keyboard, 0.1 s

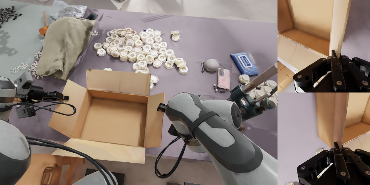R 103 653 239, -49 80 35, -83 -55 8, 4. L -368 659 298, 58 78 21, -81 57 12, 4. Camera 848, 0 89 45, 100 0 0

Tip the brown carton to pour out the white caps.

-
